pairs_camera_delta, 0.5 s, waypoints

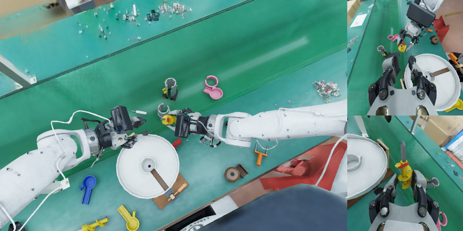R -14 16 752, -91 -12 40, 14 -99 2, 36. L -94 39 656, 83 -22 51, 36 91 -20, 22. Camera 910, 0 -33 -95

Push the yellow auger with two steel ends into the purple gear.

R: position x=-5 y=+5 z=-3 rotation rx=-0.6 ry=-0.6 rz=+0.5 grip=-35 | L: position x=+15 y=-9 z=+10 rotation rx=+1.9 ry=+0.9 rz=+2.0 grip=+1
